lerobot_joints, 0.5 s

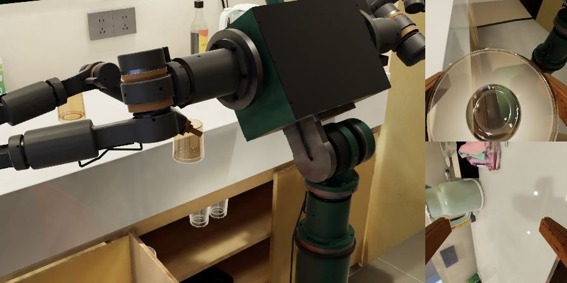R joints 158 -2 91 153 75 -84 -26, 259 -495 177, 77 1 -64, -64 0 -77, 72. L joints -19 29 -17 -150 -103 45 18, 154 188 64, -15 -81 -57, -98 19 -2, 70. Camera -797 886 543, 71 -57 -40, -63 -78 0
{"right_j1.pos": 157.6, "right_j2.pos": -2.2, "right_j3.pos": 90.6, "right_j4.pos": 153.3, "right_j5.pos": 74.5, "right_j6.pos": -84.3, "right_j7.pos": -26.4, "right_grip.pos": 100, "left_j1.pos": -18.6, "left_j2.pos": 29.2, "left_j3.pos": -17.2, "left_j4.pos": -150.4, "left_j5.pos": -102.9, "left_j6.pos": 44.9, "left_j7.pos": 18.2, "left_grip.pos": 97}

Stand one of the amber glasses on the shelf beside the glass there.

{"right_j1.pos": 157.6, "right_j2.pos": -2.2, "right_j3.pos": 90.6, "right_j4.pos": 153.3, "right_j5.pos": 74.5, "right_j6.pos": -84.3, "right_j7.pos": -26.4, "right_grip.pos": 100, "left_j1.pos": 5.6, "left_j2.pos": 39.5, "left_j3.pos": -3.7, "left_j4.pos": -153.5, "left_j5.pos": -55.6, "left_j6.pos": 44.6, "left_j7.pos": 1.8, "left_grip.pos": 39}
